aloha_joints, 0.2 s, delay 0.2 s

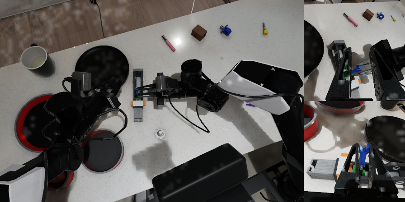R joints 27 124 -55 -67 37 -25, 425 -12 87, 40 90 -18, 91 -39 12, 12. L joints -27 109 -60 -43 -23 -10, 450 44 170, 57 -78 -27, -63 -62 46, 23. Camera 186 51 718, 29 -13 -95, -41 -91 0
[-0.474, 1.895, -1.055, -0.746, -0.397, -0.176, 0.23, 0.468, 2.172, -0.965, -1.167, 0.649, -0.441, 0.12]

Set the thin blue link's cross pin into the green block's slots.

[-0.474, 1.895, -1.055, -0.746, -0.397, -0.176, 0.23, 0.469, 2.185, -0.968, -1.167, 0.636, -0.447, 0.00]
